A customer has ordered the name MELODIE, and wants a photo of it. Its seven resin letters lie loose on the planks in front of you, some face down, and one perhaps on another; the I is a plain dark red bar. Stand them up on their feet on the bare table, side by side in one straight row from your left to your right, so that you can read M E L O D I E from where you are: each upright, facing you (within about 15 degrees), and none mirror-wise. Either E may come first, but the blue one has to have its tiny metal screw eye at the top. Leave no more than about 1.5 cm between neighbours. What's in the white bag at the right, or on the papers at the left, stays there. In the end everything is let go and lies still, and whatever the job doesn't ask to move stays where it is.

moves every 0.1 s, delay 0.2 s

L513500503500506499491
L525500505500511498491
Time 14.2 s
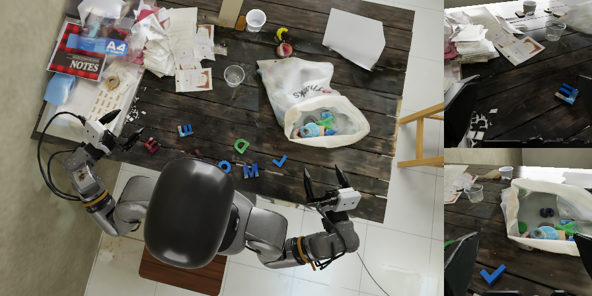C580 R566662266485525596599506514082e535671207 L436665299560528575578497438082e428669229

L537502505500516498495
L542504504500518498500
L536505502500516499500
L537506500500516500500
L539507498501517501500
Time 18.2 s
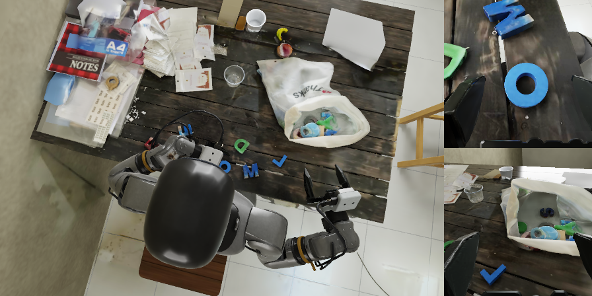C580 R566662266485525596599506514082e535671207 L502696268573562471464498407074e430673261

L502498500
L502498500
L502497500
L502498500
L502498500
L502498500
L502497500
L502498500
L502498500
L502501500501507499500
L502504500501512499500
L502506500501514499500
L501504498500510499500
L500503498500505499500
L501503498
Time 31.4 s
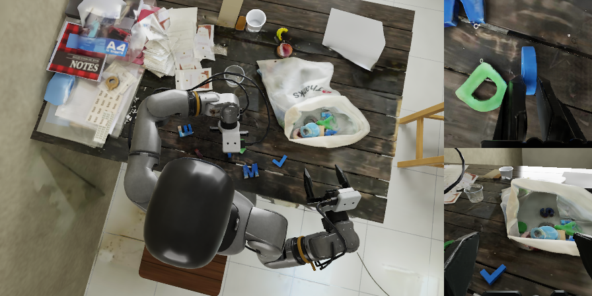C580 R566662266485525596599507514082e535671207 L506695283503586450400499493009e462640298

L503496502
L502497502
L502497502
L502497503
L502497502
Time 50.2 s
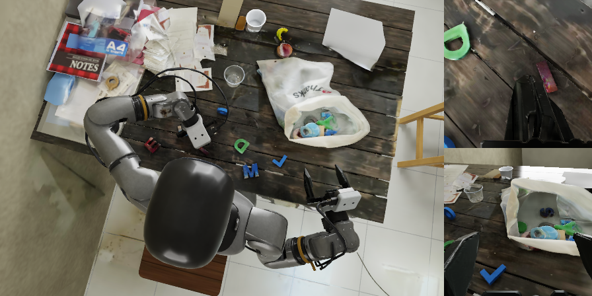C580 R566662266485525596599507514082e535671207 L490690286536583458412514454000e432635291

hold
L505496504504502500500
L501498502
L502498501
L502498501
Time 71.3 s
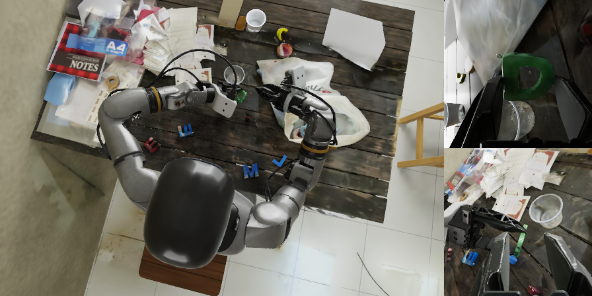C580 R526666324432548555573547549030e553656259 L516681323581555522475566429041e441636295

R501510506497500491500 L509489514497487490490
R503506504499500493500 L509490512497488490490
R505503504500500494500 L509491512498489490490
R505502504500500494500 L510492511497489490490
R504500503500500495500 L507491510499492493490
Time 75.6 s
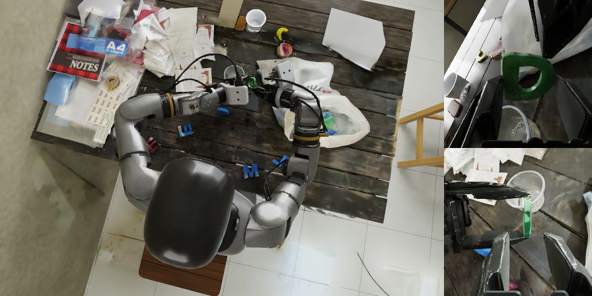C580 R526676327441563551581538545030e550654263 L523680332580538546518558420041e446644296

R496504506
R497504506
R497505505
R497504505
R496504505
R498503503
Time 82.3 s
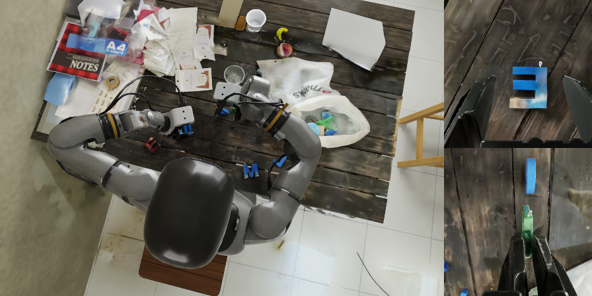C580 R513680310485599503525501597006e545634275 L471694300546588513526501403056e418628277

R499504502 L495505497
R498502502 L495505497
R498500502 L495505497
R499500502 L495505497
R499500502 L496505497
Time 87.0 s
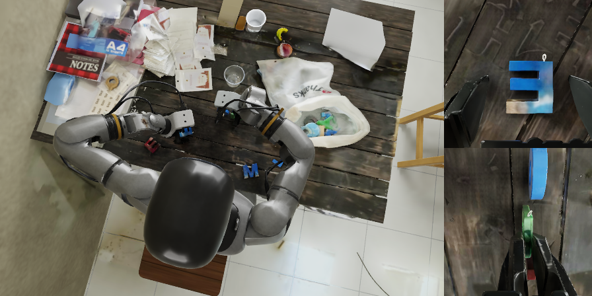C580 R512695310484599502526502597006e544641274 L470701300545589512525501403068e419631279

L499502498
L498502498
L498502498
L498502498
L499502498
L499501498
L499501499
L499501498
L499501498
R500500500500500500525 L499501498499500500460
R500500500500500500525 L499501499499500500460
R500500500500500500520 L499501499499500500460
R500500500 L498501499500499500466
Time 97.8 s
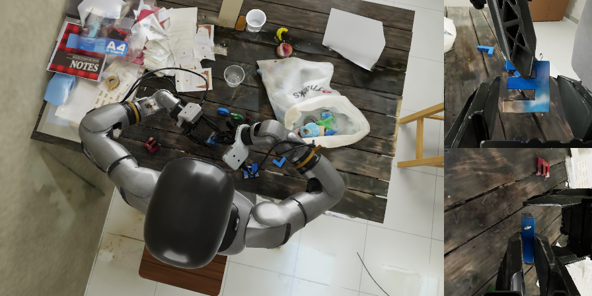C580 R495671286429570506442436550009e563646253 L495672285579523443445488418049e427640287

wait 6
R505497503497505498491 L488497508
R510494506494510497491 L476494517
R515492508491515496491 L472494516502500502500
R518492510489518495491 L476497508504500503500
R520494511488519494491 L476500500506501505500
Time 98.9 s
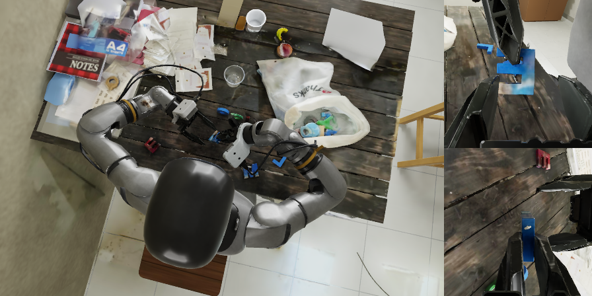C580 R498670288432573510445441559009e564644252 L489670289579524443445487418049e425638285

R520495511488519494491 L474504498508502507500
R520498511488519494491 L472507496509503508500
R520499511488520494491 L472509496508504508500
R521501511487520494491 L471511496508504508500
R523503512487521494491 L471513496508503509500
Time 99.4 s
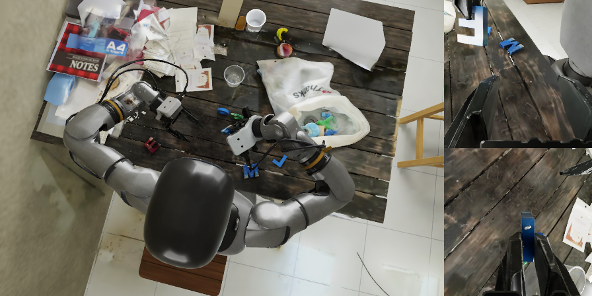C580 R506669293442580515458455579009e565640252 L480671289576535445445491417049e421634282

R523506512487521494491 L469516497508502509500
R523508512487521493491 L469517497507502509500
R523509512487521493491 L469518497507503509500
R523510512487521494491 L469519498507502509500
R523512511487521494491 L469520497507502509500
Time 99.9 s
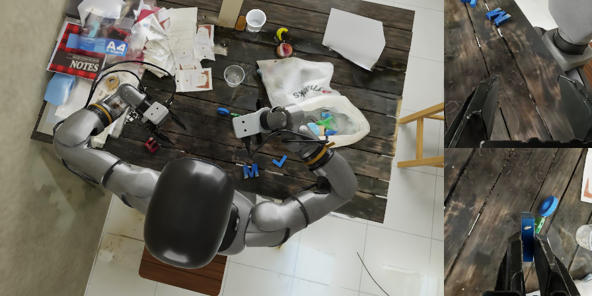C580 R516670298456589515483476595009e564636255 L467676288568551448441495419049e418632277

R523513512487521493491 L469521497507502509500
R523515512487521493491 L470522497507502509500
R524516513488521493491 L470523497507502509500
R523517512490519493491 L470523497507501509500
R520516511491517493491 L470523497507501509500
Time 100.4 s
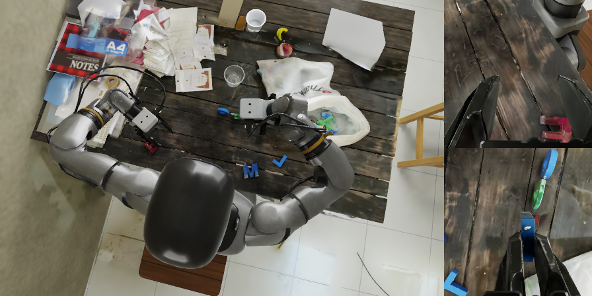C580 R524675302466594509508493599009e562635259 L457683287561562451439498421049e416631275

R514519507494510495491e495499507 L473522496506501508500
R508521504498505497491e498502503 L476520496505501507500
R503521501 L479518496503501506500
R501513501 L485512497501500505500
R500510501 L488510496500500504500
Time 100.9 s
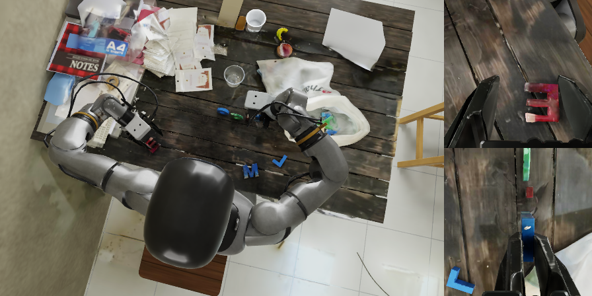C580 R530684305475597505525502597009e560636262 L447691287554572457437501422049e416632274

R500509502 L489508496500500503500
R500510501 L489509496500500503500
R500508502 L491508496500500503500
R500507502 L491507496499500503500
R500506502 L491506495499499503500
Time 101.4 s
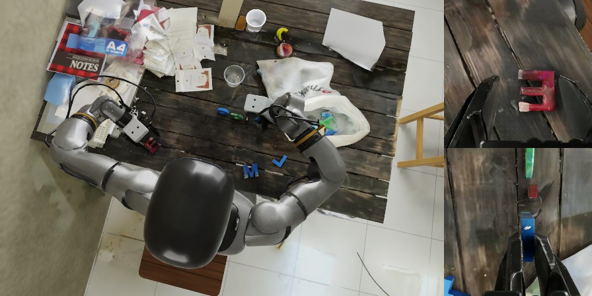C580 R530689305474596504526502597009e560638261 L445694287552575459436502423049e416633274

R501506502 L491506495499499503500
R501505502 L491506495499499503500
R501505502 L491506495499500503500
R501503502 L492505495498500503500
R501502502 L494504495498500503500
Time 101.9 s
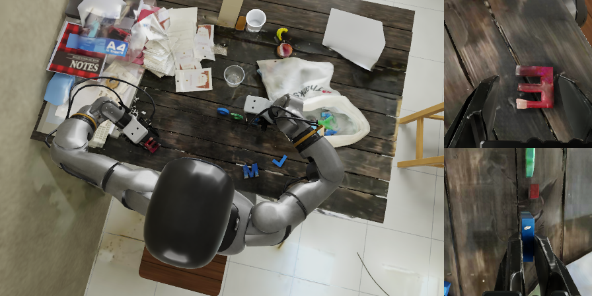C580 R530691305473596504526503597009e559640261 L443695287551576460436502423049e416634274

L494504495498499502500
L494504496498499502500
L494503496
L494503496
L495502495
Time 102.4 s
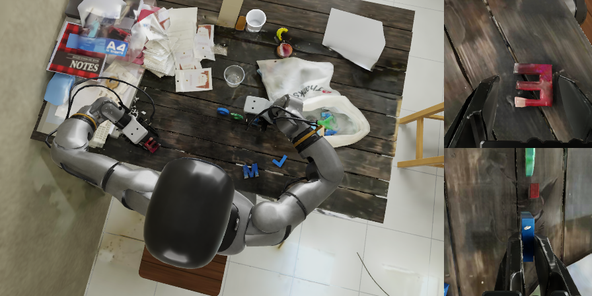C580 R530692305474596504526503597009e559640261 L443695287550576460436502423049e416634274

L495502495
L495503495
L494503496498499502500
L494503496498499502500
L494503495498499502500
L495502495
L495503495498499502500
L494507495498501502520
L494510496498502502520
L494512496498503503511
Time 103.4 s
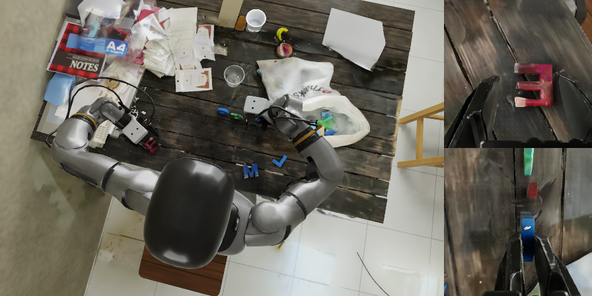C580 R530692305474596505525502597009e559640262 L444695287551576459436502423058e416634274

R499501500 L493511495498501503500
R498503501 L493510495498500503500
R497505501 L493509495498499502500
R498506500 L493508495
R498506500 L493508495
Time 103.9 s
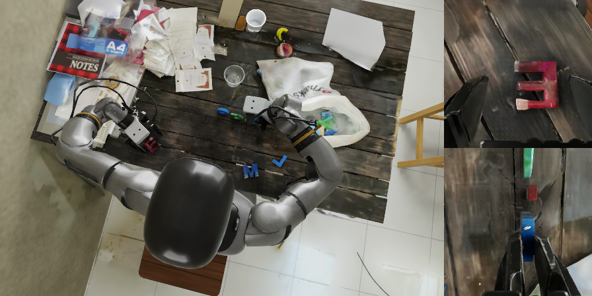C580 R529693306474596505525502597009e559640262 L444699287549576458434502425069e417637276

R499505499 L493507495499500503500
R500504499 L493506495498500503500
R501503499 L493504495498500503500
R501502499 L494503495498499502500
R500502498 L494503495
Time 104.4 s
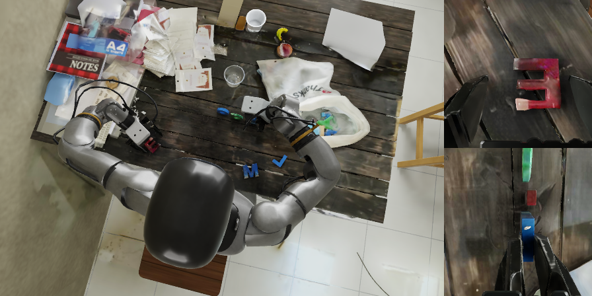C580 R529694306474596505525501597009e558641262 L444700287549576458433502425069e417638276

R500502498 L494503495498499502500
R500502498 L494503495498499502500
R500502498 L494503495498499502500
R500502498 L494503495498499502500
R500502498 L494503495498499502500
L494503495498499502500
L495502497
L496501498
L496501498
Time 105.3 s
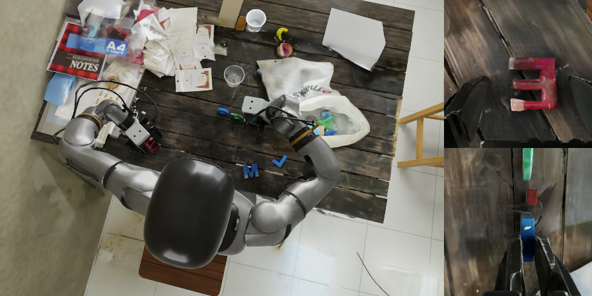C580 R529694306474596505526502597009e558641262 L443701287549576458434501425069e417638276

L497501499
L497501499
L497501499
L498501499
L498501499
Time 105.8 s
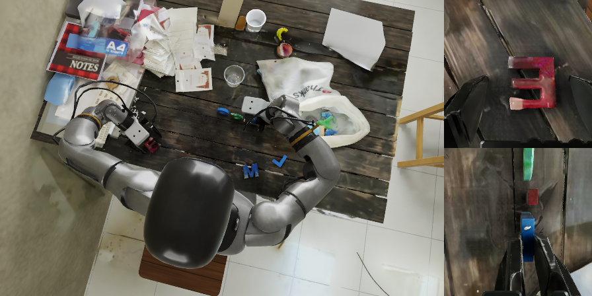C580 R529694306474596505525502597009e558641262 L443701287549576458434501425069e417638276

L498501498
L498501498
L498501499
L498501498
L498501498
R500500500500500500524 L498501499499500501460
R500500500500500500524 L498501498499500501460
R500499500500500500519 L498501499500500501460
L499501499500500501465
L499501499500500501468
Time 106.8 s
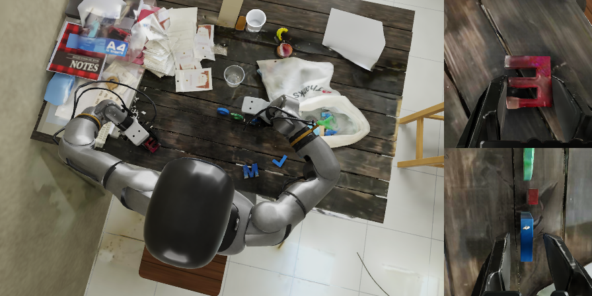C580 R529694306474596505525502597030e558641262 L442701286549576457434500425035e417638276

L499501499499500501468
L499501499499500501468
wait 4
R500492501 L499490499
R500483501 L499479499
R500477500 L504477503505502501490
R499476499 L510483506509505501490
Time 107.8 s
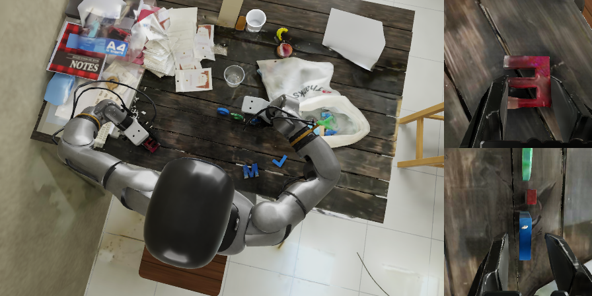C580 R529692306475597506525501597032e558640262 L441698286547577457434498425033e417636275

R500483495499497500500 L514489509514509504490
R502489491499493500500 L516490513518511505490
R504494488500489499500 L517490515520512506490
R505495486501486498500 L517491515521513506490
R505497484501485497500 L518492515521512506490
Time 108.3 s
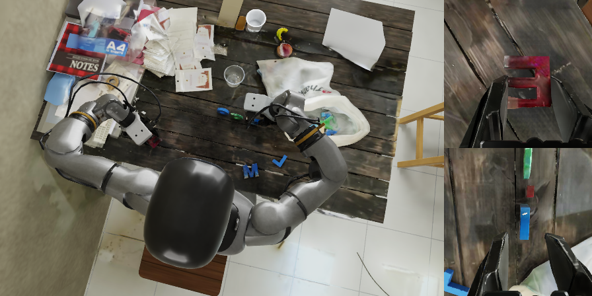C580 R530685304476597505520500598032e560636261 L446692290539587469426508433033e415629272

R506499484501484497500 L518492516522512506490
R505501484500484497500 L518492517522512506490
R506501484500484497500 L518492518522513506490
R506502483500485496500 L518493518522513506490
R507502483501485496500 L519493518522513506490
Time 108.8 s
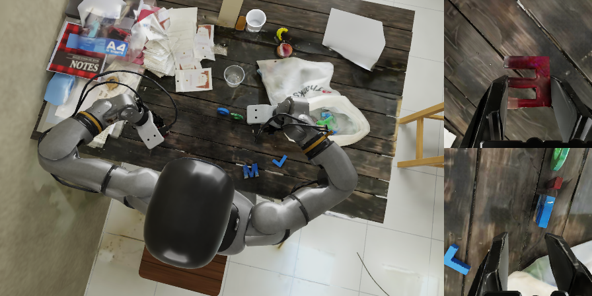C580 R533683298479598502498498600032e564633256 L453690296526596490415518451033e415626271

R506503483501484497500e506491489 L520494517522513505490
R506504484500484497500e505490489 L520494518522513505490
R505505483499485497500 L519495518523513505490
R504506483499485498500 L520495519523512506490
R506506483500485498500 L520495519523512506490
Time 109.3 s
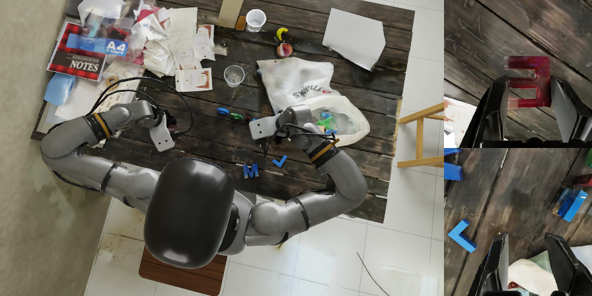C580 R536684291485599499475498597032e566630251 L460689302518597514406522473033e416627274

R507507484501485497500 L519496519523512506490
R507508484501484497500 L517497518523512505490
R506508484500484497500 L517498517522512505490
R506509483500485497500 L518497517521512505490
R507510483500485497500 L518497516521512505490
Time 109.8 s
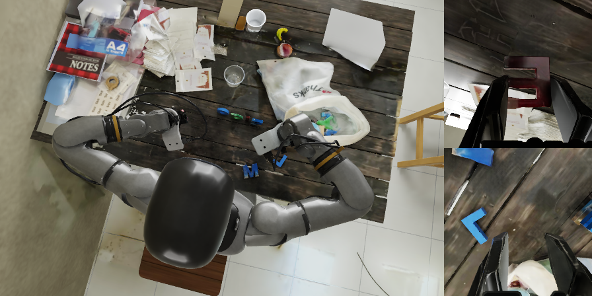C580 R539685286489599498457497590032e568628247 L467689309515591538402519493033e419631279

R507511482500485497500 L517498516520511505490
R507511483500485497500 L517499515520511505490
R507512482500485497500 L517500516521511505490
R507513482500485497500 L516500516521511505490
R504510487499490498500 L512498512515508503490
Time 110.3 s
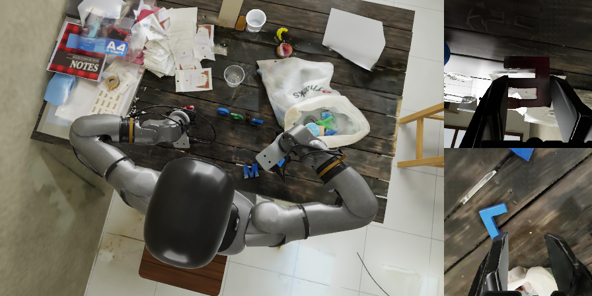C580 R542689279494600498438498579032e569628243 L474690314516580559401510513033e423638284

R504510488499491498500 L510497510512506503490
R504510489499492499500 L508498508510505502490
R504511487499491499500 L510499507510506501490
R503508490498494499500 L507498506508504501490
R502507491498496499500 L506499503505503500490
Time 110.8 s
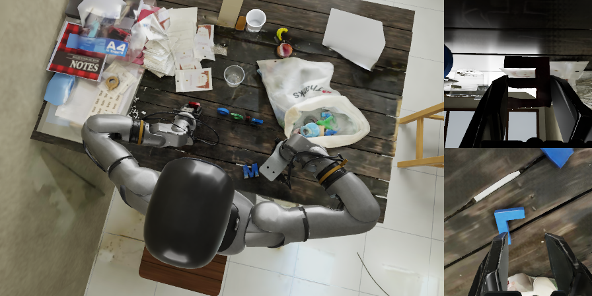C580 R544692275498600500426498567032e569627240 L478692318518568571403501524033e427643286

R502506491498497499500 L505501502503502499490
R502507491498497500500 L504502501
R502507491498497500500 L505501501502502499490
R502507492498497500500 L505501501502502499490
R503507492498497499500 L505502501
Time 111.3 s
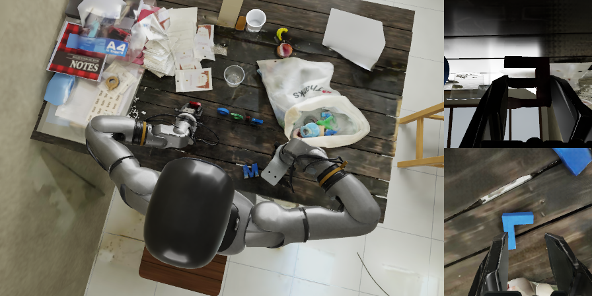C580 R544694273499600500421499562032e569627239 L478694319518566573403499525033e428645286

R503506493 L505500501502502499490
R502505493 L505497501502502499490
R501504494 L505496500502502498490
R501503494 L505496500501502498490
R501503494 L505496501501502498490
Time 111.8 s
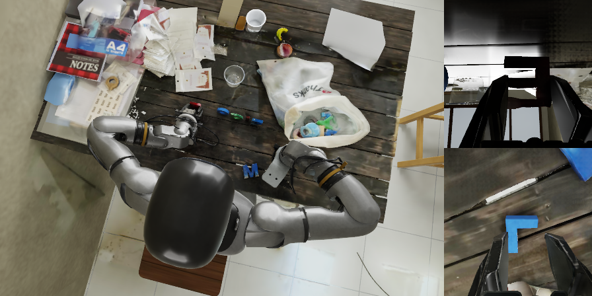C580 R545695273500600500419500559032e569628239 L478696319517566573403498525033e428646286

R501503494 L504496501
R500503494 L504495501
R500503494 L504495501
R501503495 L504495501
R501503495 L504495501
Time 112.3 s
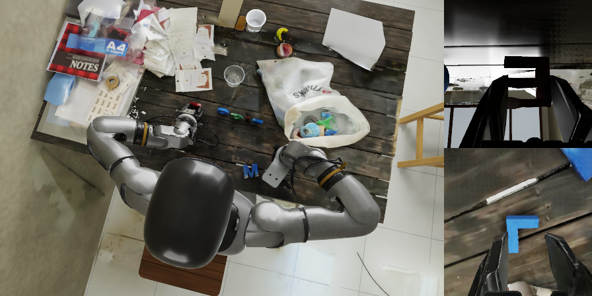C580 R545695273500600500419500559032e569628239 L478696319518566573403499525033e428646286

R501503495 L505495501
R501503495 L505495501
R501503495 L505495501
R501503495 L505495501
R501508496498500500532 L505495501
R501512497498498500532 L505495501
R501513499499497500520 L505495501
R502509499 L504496500
R502506497 L503498500
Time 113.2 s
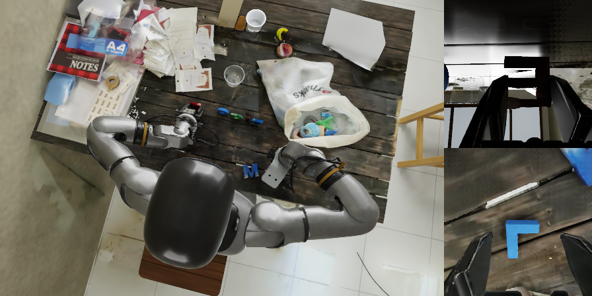C580 R545697272500600500418500557063e569629240 L479695319519566573403499525033e428646286

R501504497 L502498500
R500505497 L502500500
R500507497 L502501500501501500490
R499508497 L502502499
R500509497 L501504499501500501490
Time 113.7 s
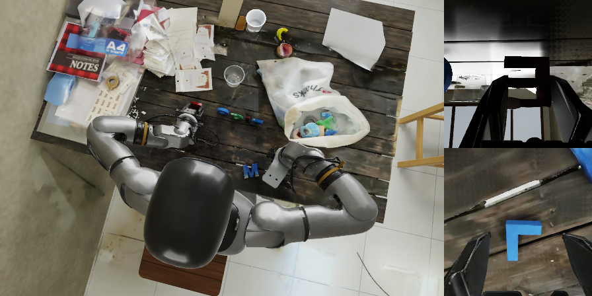C580 R545699273500600500417500556063e569630240 L479695319520565573404500526033e428646286

R501509497 L500504499
R501508497 L500504500
R501506497 L499503500
R500504497 L500502499
R500503497
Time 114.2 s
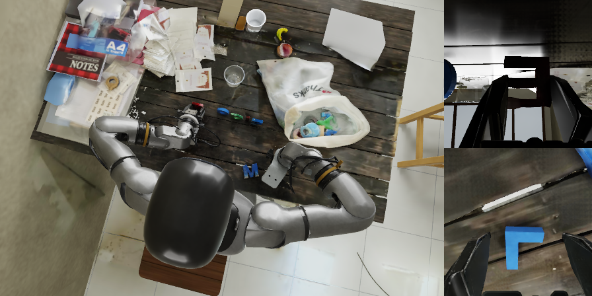C580 R545701272500600500417500556063e569631241 L480696319520565573404499527033e429647287

R500502497
R500503497
R500503497
R500503497
R500502497
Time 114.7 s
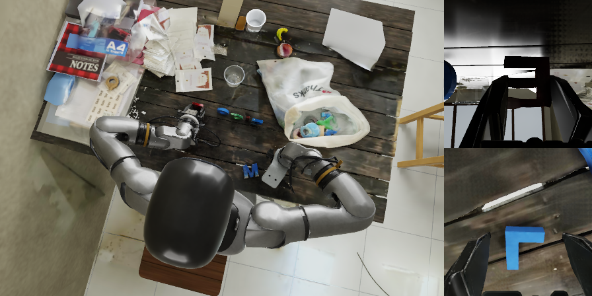C580 R545701273500600500417500556063e569631241 L480696319519565574404499526033e429648287

R500502497
R500502498
R500502498
R500502498
R500502498
R500502498
R500502498
R500501498
R500501498
hold
R500501499499500500460 L500500500500500501529
R500501499499500500460 L500500500500500501529
R500501499499500500460 L500500500500500501525
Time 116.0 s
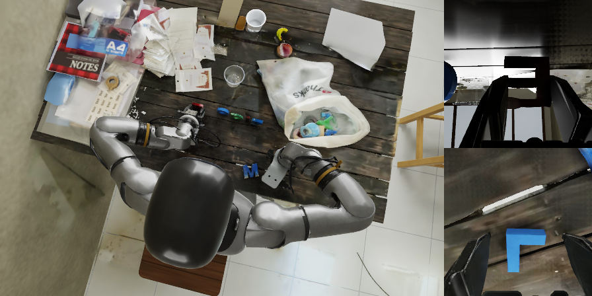C580 R545701272500600499418500557057e569631241 L480696319519565574404499526035e429648287

R499501499500500501468 L499500501500500500506
R499501500500500501470
R499500499500500501470
R499500499500500501470
hold
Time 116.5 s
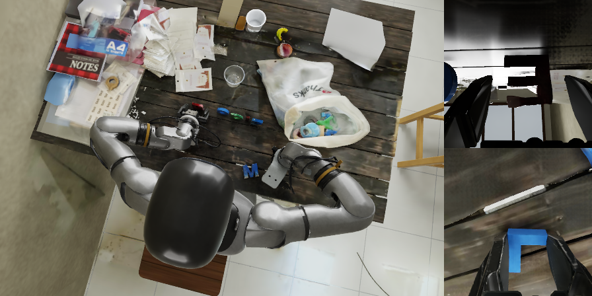C580 R545702272500600499417501556031e569631241 L480696319519565573404499526061e429648287

hold
hold
hold
R500490500 L500490500
R500479500 L500480500
R494473501502496501490 L502473499
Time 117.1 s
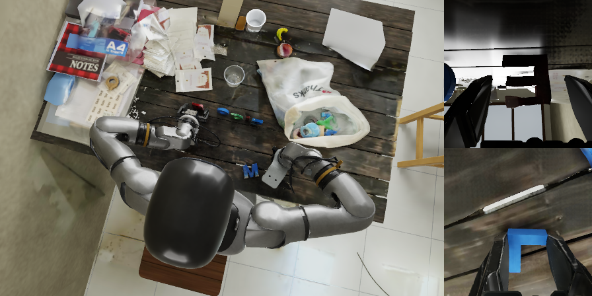C580 R546701272500600499418501557031e569630240 L479696319519565574403498526061e429646287

R489475501504491502490 L503472498
R484476501507487503490 L504476494497500500500
R482474502508484503490 L504479491494499501500
R481474503509483504490 L506480488491498501500
R480474504509482504490 L506479487490497501500
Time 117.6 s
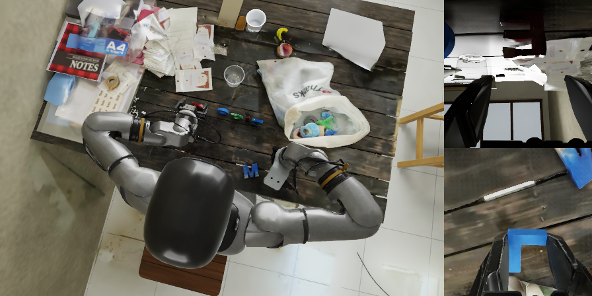C580 R543691273498600506412496546031e569625237 L480685319518566573403498525061e428640288

R481476503510483504490 L506479485489497500500
R480476503510482504490 L506479484489497499500
R481477502510483503490 L506480484488498499500
R482478503510482502490 L506480485488498499500
R482479503510483503490 L506481485488499498500
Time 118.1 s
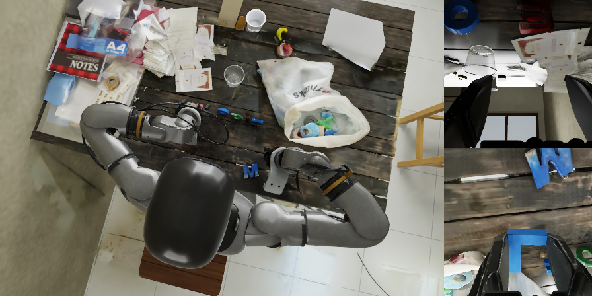C580 R534680274489598519404485521031e569621235 L482675314515576564402502521061e430633290

R482479503510483503490 L507481485487499497500e503476499
R483480503510483503490 L507480485487500496500e500474497
R483480503510482502490 L506482484486500496500
R484481503510483502490 L506484482483501495500
R484482503510483502490 L509479482484503493500
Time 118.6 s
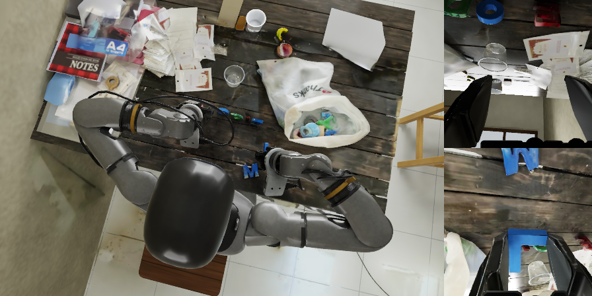C580 R526672275477593528403478494031e568618233 L485666308517585550402509519061e431624290

R484483503510483502490 L510476482483505490500
R484483504510483502490 L511475480483506488500e493486489
R483484504510483503490e501505506 L512474480482508487500e492488489
R483484504510483503490e502506507 L512476478482509486500
R483483505511484503490 L511481478481511486500
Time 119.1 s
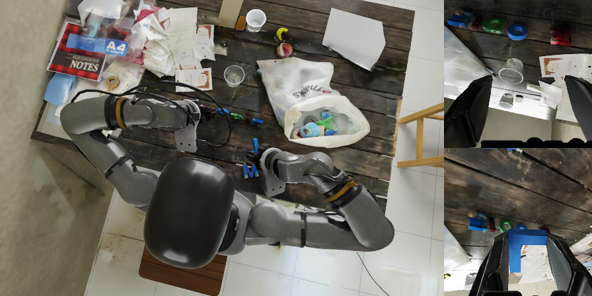C580 R519665276465588533409477466031e568617234 L489655300532590529406526522061e428620286

R484481507513484502490 L512478480484512484500
R484484506511484503490 L512479481486513484500
R483486505511484503490 L512479481487514483500
R484486506511484503490 L511480482488515483500
R485487506511485503490 L510482483488514484500
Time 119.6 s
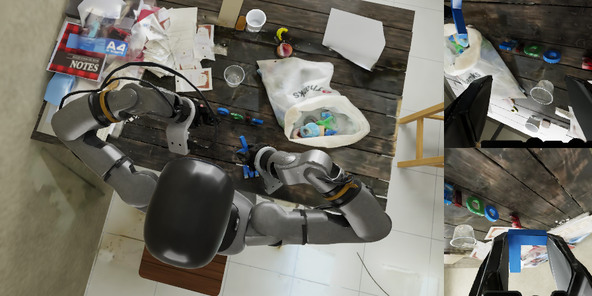C580 R511659276452581534422478441031e568619238 L492648292552585500418550528061e426619284

R490490505508490502490 L507486489492510488500
R492491506508492502490 L506489491494508490500
R491492505507492502490e500511512 L505491492495507491500
R490492505507491502490e499513515 L505492493495507492500
R494494505506494501490 L504494495497505494500
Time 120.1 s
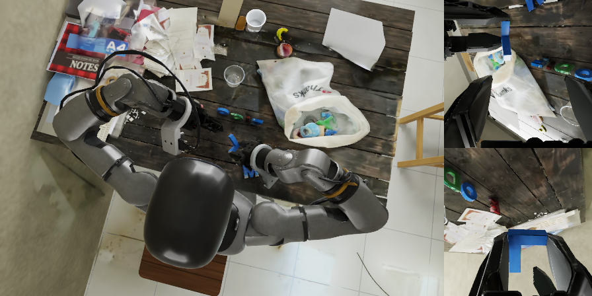C580 R506656277443576533434482427031e568621241 L495644287563576483431565532061e425621284

R498495507506497500490 L505497497498503496500
R498496506504498501490 L505499498
R497496504503497501490 L505501499
R497496504503498501490 L505502499
R497496504503498501490 L505502499
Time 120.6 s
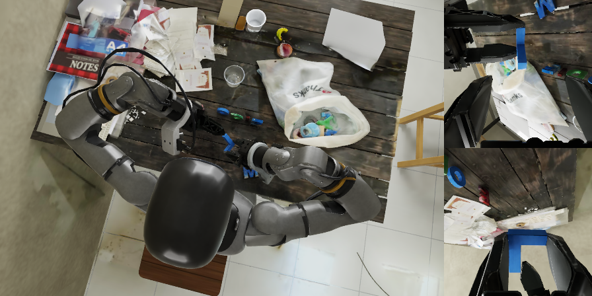C580 R503654278439573532442486420031e568624245 L496644285566572477436569534061e426622285

R496496505504497501490 L506502499
R497497504503498501490 L504501499
R499497504 L503500500
R501497504
R501497504 L501498500
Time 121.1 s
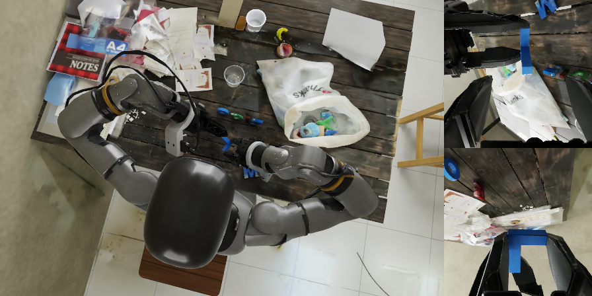C580 R502654278437571530446488417031e568626247 L498645285566571477437569534061e426622285

R501498504
R501498504 L501498500
R500498504
R500497504
R500497504 L501498500
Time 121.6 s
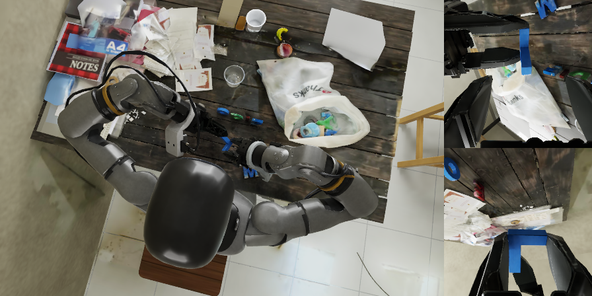C580 R502654278437571530446488417031e568626246 L498645285566571477437569534061e426622285

R500498503
R500498503
R500498503
R500498503
R500498503
R500498503 L503503499500500500471
R500498503 L505506498499500500471
